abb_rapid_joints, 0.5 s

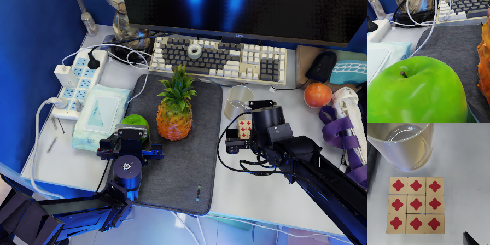R joints 16 106 74 -22 8 11, 462 -199 78, 55 1 -83, 3 -100 1, 88. L joints -32 121 53 52 -34 0, 481 124 60, 96 6 -28, 2 -99 -14, 86. Camera 139 -18 764, 47 0 -88, 1 -100 0
T_ROB_R: MoveAbsJ [16.2,106.5,74.1,-22.1,8.3,11.0], vmax, fine, tool0;
T_ROB_R: g_MoveTo 87.6;
T_ROB_L: MoveAbsJ [-32.5,121.2,52.6,52.5,-33.5,0.3], vmax, fine, tool0;
T_ROB_L: g_MoveTo 86.5;

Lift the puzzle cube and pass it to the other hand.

T_ROB_R: MoveAbsJ [14.9,115.8,76.3,-14.6,7.2,9.5], vmax, fine, tool0;
T_ROB_R: g_MoveTo 87.8;
T_ROB_L: MoveAbsJ [-36.2,108.3,44.8,48.2,-35.7,-0.4], vmax, fine, tool0;
T_ROB_L: g_MoveTo 87.8;
